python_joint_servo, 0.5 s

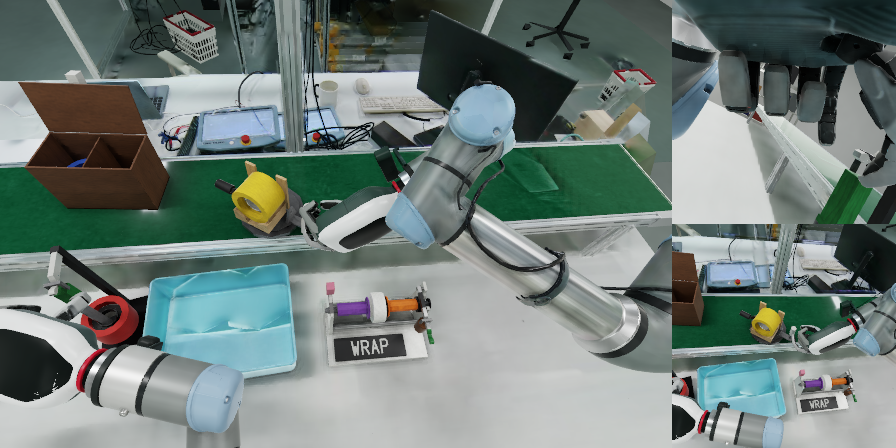R joints 56 -40 93 -201 -156 -211, 548 41 276, 60 58 -56, -70 72 0, 39, tips 30 85 193, 32 139 196, 32 113 125, 3 132 142, -23 143 118. L joints -3 -118 -109 182 67 -70, 335 467 268, 78 38 -50, -41 91 4, 42, tips -21 89 196, -24 144 201, -19 114 125, -3 124 104, 16 127 84. Camera 154 25 818, 56 -4 -83, 1 -100 6
right.servo_j([0.971, -0.702, 1.620, -3.503, -2.717, -3.675])
right.gripper.move(0.039)
right.move_thumb(0.030, 0.085, 0.193)
right.move_index(0.032, 0.139, 0.196)
right.move_middle(0.032, 0.113, 0.125)
right.move_ring(0.003, 0.132, 0.142)
right.move_little(-0.023, 0.143, 0.118)
left.servo_j([-0.057, -2.067, -1.897, 3.180, 1.167, -1.217])
left.gripper.move(0.042)
left.move_thumb(-0.021, 0.089, 0.196)
left.move_index(-0.024, 0.144, 0.201)
left.move_middle(-0.019, 0.114, 0.125)
left.move_ring(-0.003, 0.124, 0.104)
left.move_little(0.016, 0.127, 0.084)

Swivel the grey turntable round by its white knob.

right.servo_j([0.975, -0.651, 1.502, -3.417, -2.770, -3.659])
right.gripper.move(0.045)
right.move_thumb(0.029, 0.085, 0.193)
left.gripper.move(0.048)
left.move_thumb(-0.021, 0.090, 0.196)
